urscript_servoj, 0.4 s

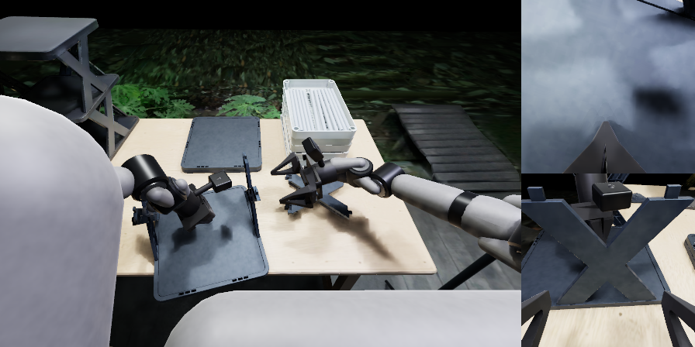R joints -29 35 -48 -77 33 -20 -68, 475 7 108, -18 96 -23, 98 19 0, 90. L joints -37 65 -62 -113 35 40 -19, 429 185 29, 20 -33 -92, -85 -53 1, 0. Torso joints 621. Base. Camera 61 61 581, 69 -1 -72, 0 -100 1
servoj([-0.5107, 0.6089, -0.8375, -1.3468, 0.5735, -0.3482, -1.1941]) # right
rq_move(0) # right
servoj([-0.6527, 1.1314, -1.0837, -1.9772, 0.6099, 0.6903, -0.3330]) # left
rq_move(255) # left
set_torso([0.621])
set_base([0.000, 0.000, 0.0000])

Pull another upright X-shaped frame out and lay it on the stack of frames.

servoj([-0.5066, 0.5415, -0.8174, -1.2828, 0.5530, -0.3555, -1.2408]) # right
rq_move(1) # right
servoj([-0.6448, 1.1245, -1.0839, -1.9663, 0.6024, 0.6852, -0.3331]) # left
rq_move(254) # left
set_base([0.000, 0.000, -0.0005])
